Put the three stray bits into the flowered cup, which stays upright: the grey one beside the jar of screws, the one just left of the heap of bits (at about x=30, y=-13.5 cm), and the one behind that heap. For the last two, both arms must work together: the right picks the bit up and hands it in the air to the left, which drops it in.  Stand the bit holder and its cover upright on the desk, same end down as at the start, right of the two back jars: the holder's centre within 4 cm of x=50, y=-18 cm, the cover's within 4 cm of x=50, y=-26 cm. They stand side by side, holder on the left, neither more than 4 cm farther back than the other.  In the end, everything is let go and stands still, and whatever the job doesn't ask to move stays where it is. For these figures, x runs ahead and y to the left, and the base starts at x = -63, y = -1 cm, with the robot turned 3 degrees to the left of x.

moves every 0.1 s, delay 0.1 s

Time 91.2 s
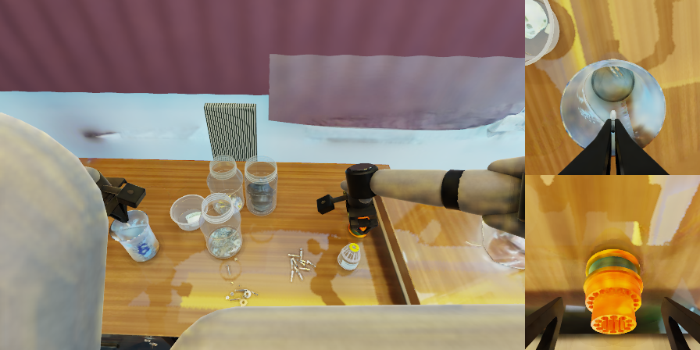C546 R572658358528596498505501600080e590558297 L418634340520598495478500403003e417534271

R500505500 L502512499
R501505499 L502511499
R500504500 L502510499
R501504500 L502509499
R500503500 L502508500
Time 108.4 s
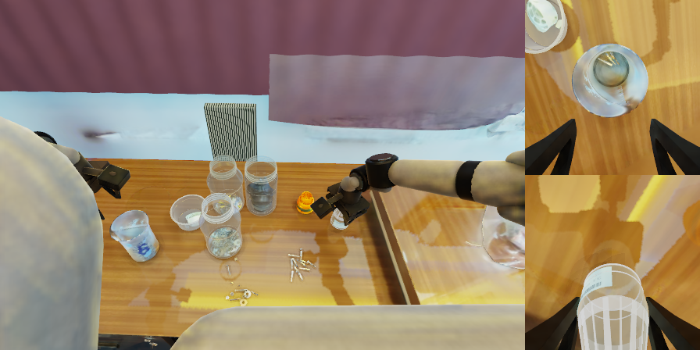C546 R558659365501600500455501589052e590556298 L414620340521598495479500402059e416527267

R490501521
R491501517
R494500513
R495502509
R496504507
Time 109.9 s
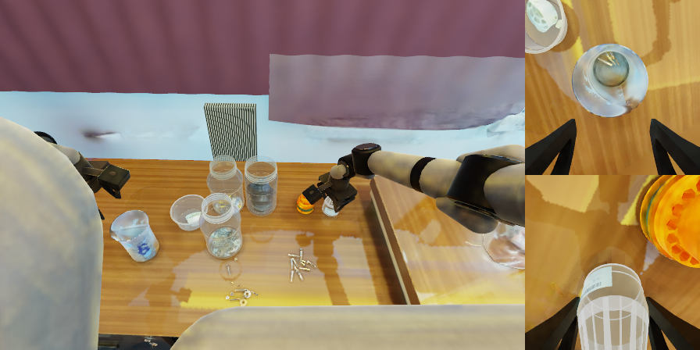C546 R555663376501600499454501589052e575562304 L414620340521598495479500402059e416527267

hold
R499500500501500501521
R499500500500500500521
R497500500500500501514
hold
R501498501
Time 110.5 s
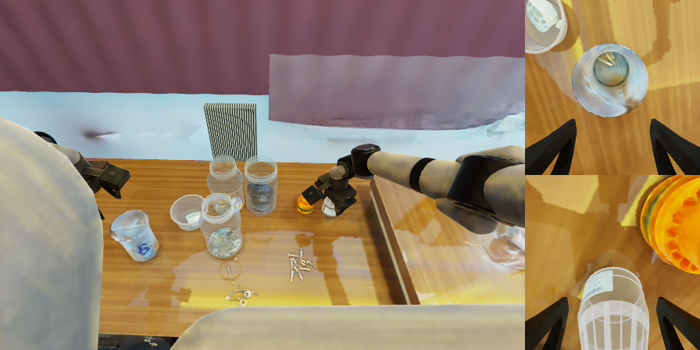C546 R555663376501600499454501589072e575562304 L414620340521598495479500402059e416527267

R500498502
hold
R499492501
R501487500
R501473500
R506460502
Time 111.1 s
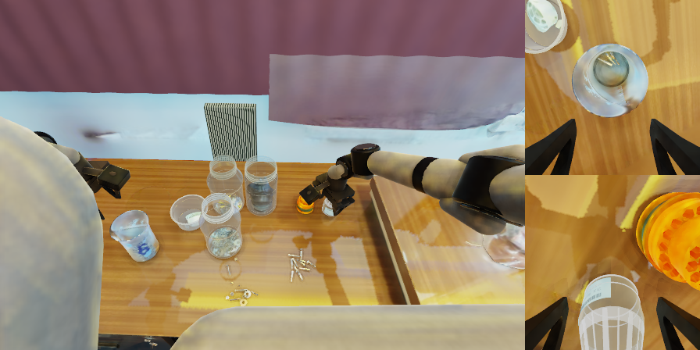C546 R552660375498600498453501588072e579559303 L414620340521598495479500402059e416527267

R507453501501500498513
R507452497501500498513
R506456492500501498512
R507458490499501498506
R506469491
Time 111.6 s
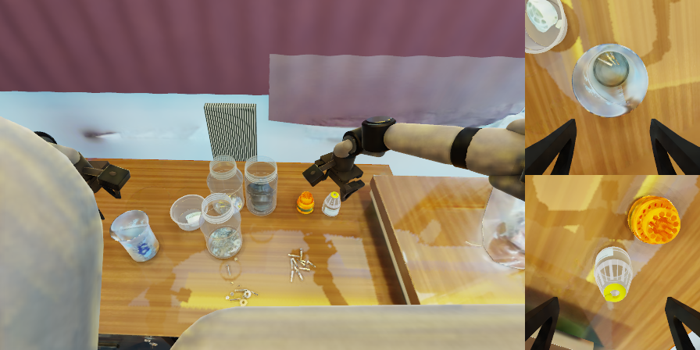C546 R552637372499600499453500588089e589547301 L414620340521598495479500402059e416527267

R506479494
R504491496
R503498496
R502500497
R502500497
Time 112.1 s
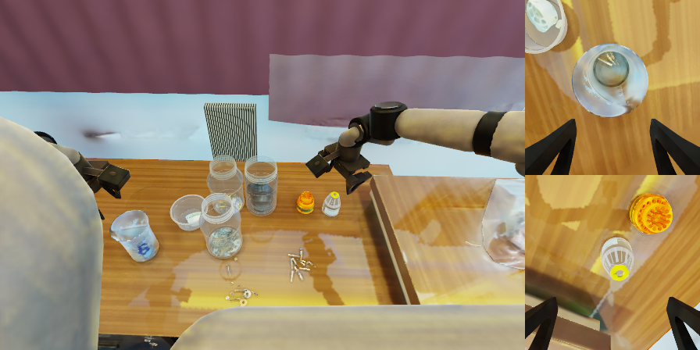C546 R553632372500600500453500588089e593542299 L414620340521598495479500402059e416527267

R502500498
R502500498
R501501498
hold
hold
hold
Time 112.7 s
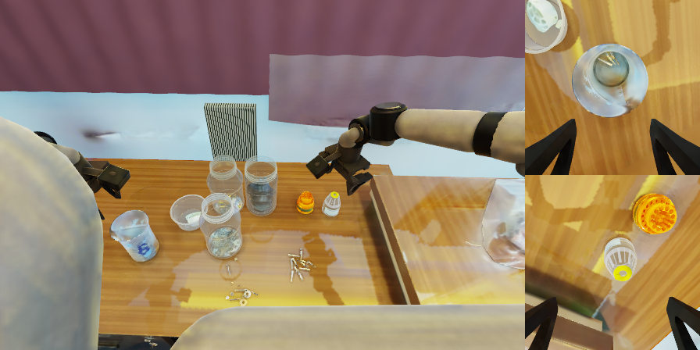C546 R554632371500600499454501589089e593542299 L414620340521598495479500402059e416527267

hold
hold
hold
hold
hold
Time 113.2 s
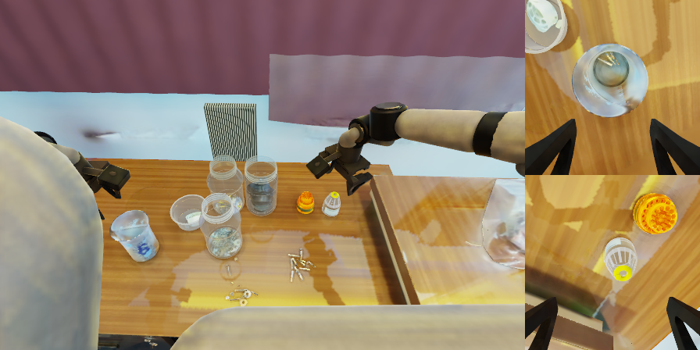C546 R554632371500600499454501589089e593542299 L414620340521598495479500402059e416527267

hold
hold
hold
hold
hold
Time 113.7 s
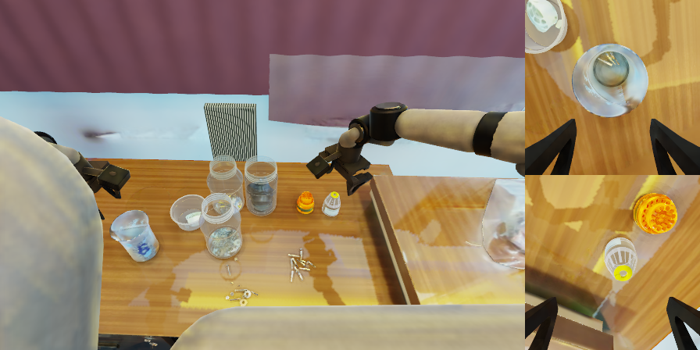C546 R554632371500600499454501589089e593542299 L414620340521598495479500402059e416527267

done
